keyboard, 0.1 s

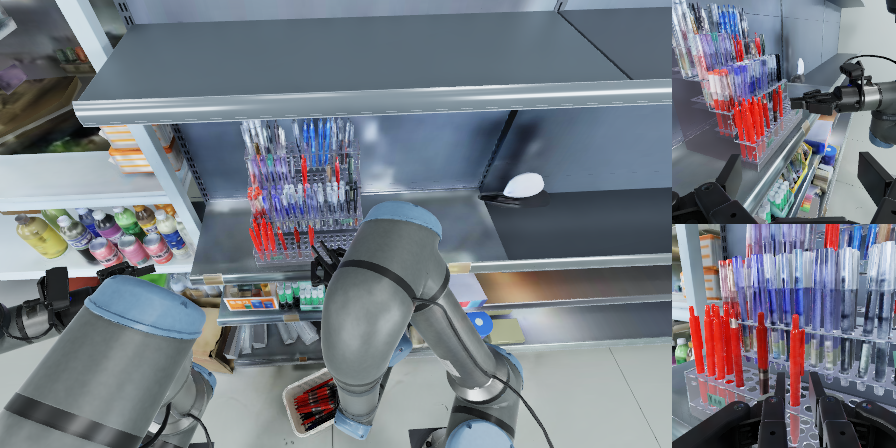R -50 730 501, -54 3 84, 84 -1 54, 20. L -367 641 351, 87 18 46, 47 0 -88, 88. Camera 1525, -1 78 62, 100 1 0

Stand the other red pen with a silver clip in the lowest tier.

R> a1 r6 s6
